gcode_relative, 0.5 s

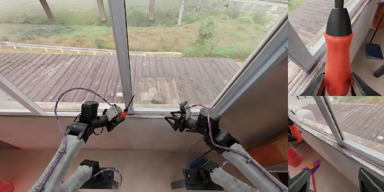R 235 -98 237, 55 77 -32, 69 -64 -35, 56. L 243 164 196, 48 -72 -50, -85 -53 -5, 28. Camera -88 51 791, 63 -1 -77, 1 -100 3

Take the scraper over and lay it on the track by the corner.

T1 G91 G1 X-4.6 Y57.3 Z2.0 A7.0 B-8.5 C7.8 S55.6
T2 G91 G1 X-3.3 Y-84.6 Z20.2 A-13.0 B6.7 C-18.5 S0.0
